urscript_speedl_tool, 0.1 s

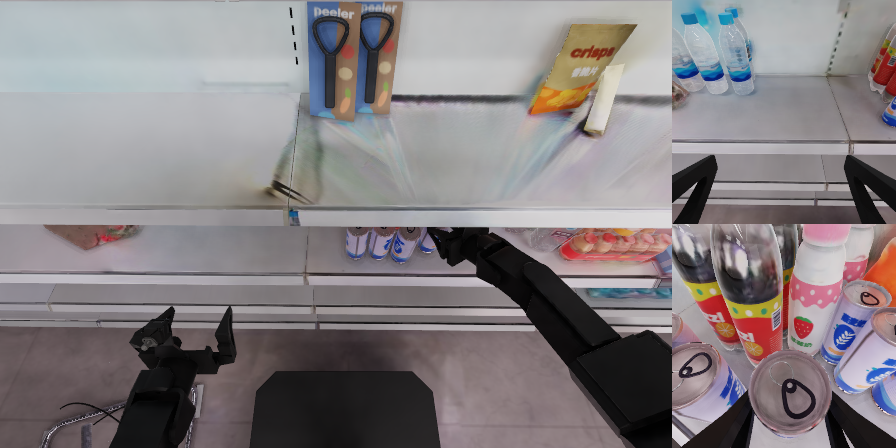R 239 602 345, -43 47 77, 88 0 48, 50. L -242 531 129, -1 35 94, 100 1 0, 99. Base. Camera 717, 0 86 51, 100 0 0

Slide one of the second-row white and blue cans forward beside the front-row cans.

speedl(in_tool([-0.034, -0.019, -0.022, 0.07, -0.10, -0.04]), a=5) # right
rq_move(179) # right
speedl(in_tool([0.000, 0.000, 0.000, 0.00, 0.00, 0.00]), a=5) # left
rq_move(2) # left
set_base([0.000, 0.000, 0.00])
